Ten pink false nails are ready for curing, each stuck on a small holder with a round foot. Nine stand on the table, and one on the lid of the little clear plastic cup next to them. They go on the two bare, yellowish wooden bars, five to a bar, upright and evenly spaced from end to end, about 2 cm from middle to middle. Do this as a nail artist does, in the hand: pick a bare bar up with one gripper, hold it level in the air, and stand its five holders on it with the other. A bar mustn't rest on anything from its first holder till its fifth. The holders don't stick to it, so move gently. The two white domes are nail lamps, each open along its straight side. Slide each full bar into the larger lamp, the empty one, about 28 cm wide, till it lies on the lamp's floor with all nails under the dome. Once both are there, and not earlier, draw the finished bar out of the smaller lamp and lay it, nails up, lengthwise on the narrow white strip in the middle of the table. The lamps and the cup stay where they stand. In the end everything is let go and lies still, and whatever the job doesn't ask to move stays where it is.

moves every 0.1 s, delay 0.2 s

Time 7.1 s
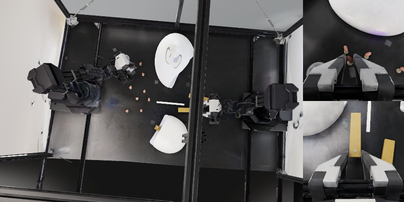C581 R556863295422563502502499600023 L481850351569563535545500411013

R466495510500503502490 L526499478500510499490
R460494512500504502490 L532499470500513499490
R470494510500503502490 L523499478500509499490
R469493509500503502490 L523499478499508500490
R465493511500503502490 L526499476499509500490
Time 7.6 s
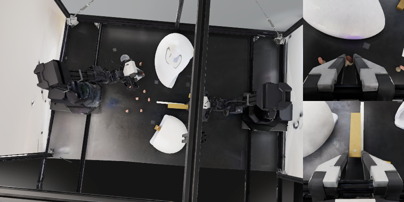C581 R543863299422563506507499600023 L492850341574563523529500404013

R459493513500504502490 L531500470500511499490
R470493510500503502490 L523500477500508499490
R482492505500502503490 L524499478500507499490
R491492502 L527498477500508499490
R493493501 L531499471500510500490
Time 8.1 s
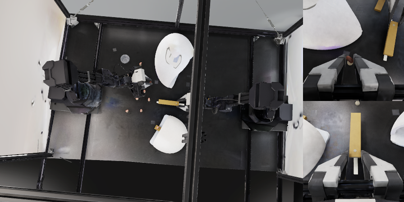C581 R532863304423563510512499599023 L502851331576563513517499401013

R493492500 L523498477500508500490
R493492500 L523499477500507500490
R495493500 L527498475500506499490
R496494500 L529498472500507499490
R498496500 L523497476499506499490
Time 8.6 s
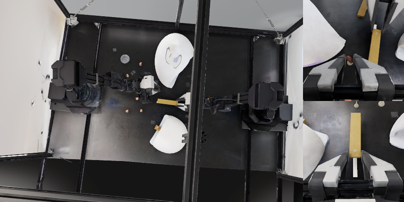C581 R531862304423563510513499599023 L513851321577564504505500400013

R498496500 L520497481499505499490
R499497500 L518497484500504499490
R499497500 L517497485500503499490
R499498500 L515497485500503499490
L513496489
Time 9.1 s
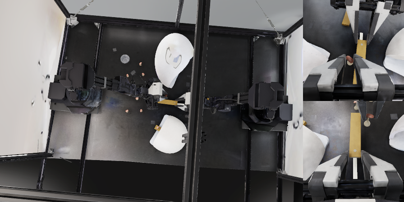C581 R530862304422562510513499599023 L522851312577564498498499400013

L511496492500502499490
L509496493
L509496493500502499490
L508496492
L509495492499502499490
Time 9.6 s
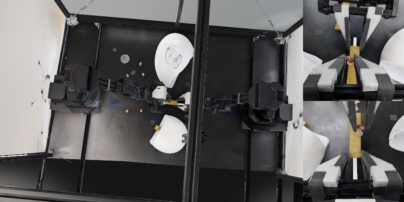C581 R530861304422561510513499599023 L526852308577564496495500400013

L507496493
L505495496
L503495498
L503495499
L503495499
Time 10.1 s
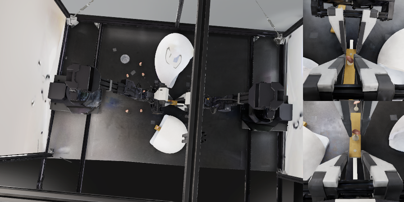C581 R530861304422561510513499599023 L528852306577564494493499400013

L503495499
L503495499
L501496499
L501497499
L500498499
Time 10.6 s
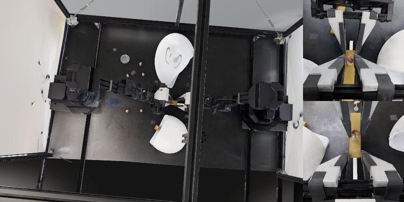C581 R530861304422561510513499599023 L528851306577564494493499400013

L500498500
L500498500
L500498500
L500498500
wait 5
L505502500
L509505500
L510508500
L509512501501499501490
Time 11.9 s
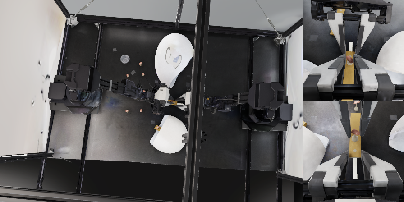C581 R530861304422561510513499599023 L529850306578563493492499400013

L507512502
L505512501
L502510500
L502508500
L501507500
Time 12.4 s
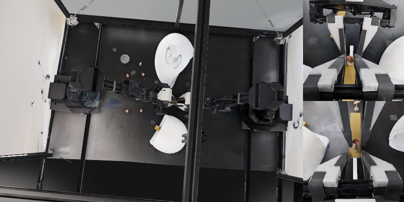C581 R530861304422561510513499599023 L532853306578563494494499400013

L501508500
L501507500
L500506500
L500505500500500501514
L500505500500500501510
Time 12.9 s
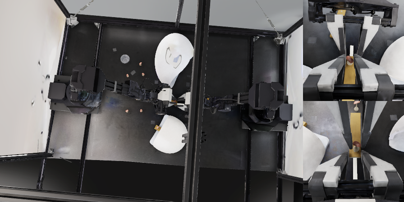C581 R530861304422561510513499599023 L532854306578563494494499400013

L500504500500500500507
L500503500
hold
hold
L490494501
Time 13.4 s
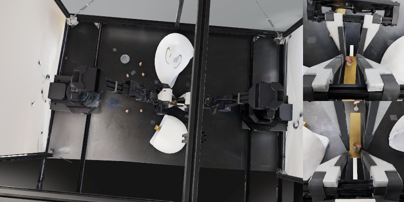C581 R530861304422561510513499599023 L533855306578563494493499400022

L480487502
L467488501500501500500
L460491498
L465497497
L464500496500502500500
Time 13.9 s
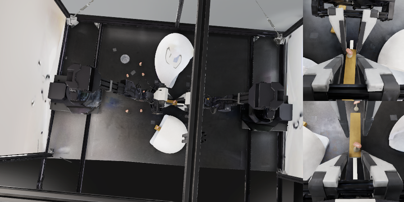C581 R530861304422561510513499599023 L526852306578563494493499400022

L461502495500503500500
L458504496500504500500
L456505495500504500500
L455506495501504500500
L456506494501504500500
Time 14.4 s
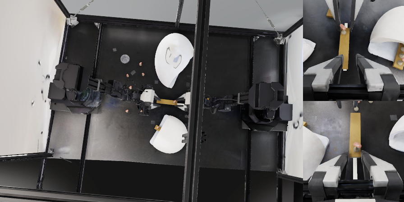C581 R530861304422561510513499599023 L510852304578563491489499401022

L456506495500505500500
L454508496500505501500
L455508496501505501500
L455508495501505501500
L455508495501506501500
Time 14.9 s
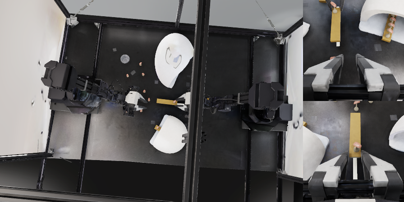C581 R530861304422561510513499599023 L493854301578562486483500402022

L457509496500506501500
L469508499500504501500
L473508499501504501500
L474508500501504502500
L474508499501504502500
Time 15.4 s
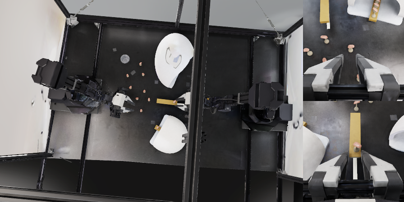C581 R530861304422561510513499599023 L479855298577561480475500403022

L478508500501503502500
L481507500500502502500
L483507501501502502500
L484507502501502502500
L484507502501502502500
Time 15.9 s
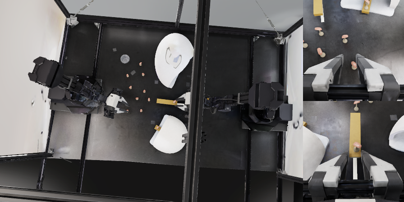C581 R530861304422561510513499599023 L472856297576560476470500405022

L484507502501502503500
L485507502501502503500
L487507502501501503500
L490507502501500503500
L492507503501500503500
